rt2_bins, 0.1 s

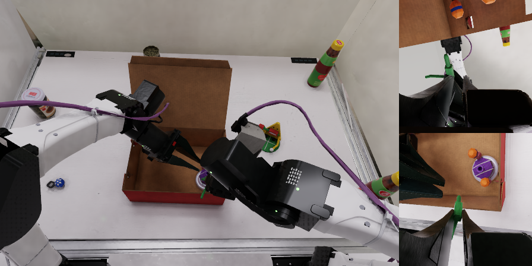R 194 -46 170, 60 26 -76, -11 -91 -40, 11. L 233 -9 155, -33 -76 -56, 84 -50 19, 17. Camera -1 5 702, 51 -4 -86, -2 -100 4

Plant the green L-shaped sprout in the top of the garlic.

0 128 128 128 128 128 128 255 128 129 128 128 128 127 208
